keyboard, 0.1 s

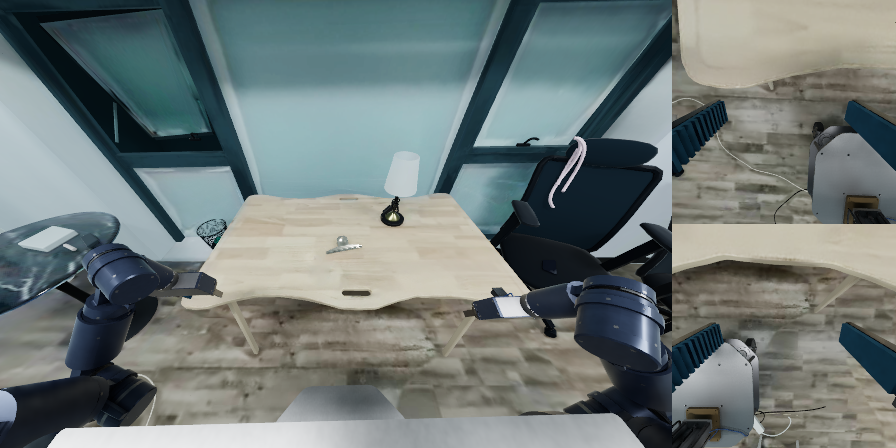R 425 568 242, -1 95 31, 100 0 3, 92. L -441 572 309, -2 96 28, 100 1 4, 92. Base. Camera 714, -1 66 75, 100 2 0

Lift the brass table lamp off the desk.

B 4 -2 0.0
